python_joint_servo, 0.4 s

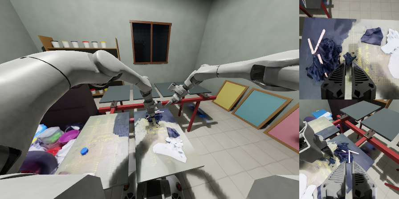R joints 35 -42 -119 -75 73 -35 38, 522 -125 152, 25 46 -85, 87 -50 -1, 23. L joints -35 0 143 -61 -90 33 -38, 434 -12 34, 3 -20 -98, -98 -21 1, 24. Base. Camera -121 26 591, 87 0 -50, 0 -100 0
right.servo_j([0.606, -0.732, -2.071, -1.314, 1.279, -0.604, 0.668])
right.gripper.move(0.023)
left.servo_j([-0.619, -0.008, 2.488, -1.070, -1.574, 0.570, -0.670])
left.gripper.move(0.024)
base.move(0.000, 0.000, 0.000)

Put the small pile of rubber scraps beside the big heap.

right.gripper.move(0.024)
left.servo_j([-0.593, -0.015, 2.491, -1.052, -1.571, 0.563, -0.663])
left.gripper.move(0.016)
